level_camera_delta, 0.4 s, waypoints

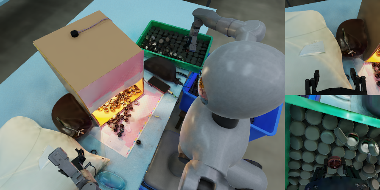R 343 907 936, -1 100 1, -99 -2 11, 30. L -295 721 125, -62 57 54, 65 0 76, 70. Camera 1022, 0 86 51, 100 0 0

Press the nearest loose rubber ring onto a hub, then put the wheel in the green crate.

R514530518500500499470
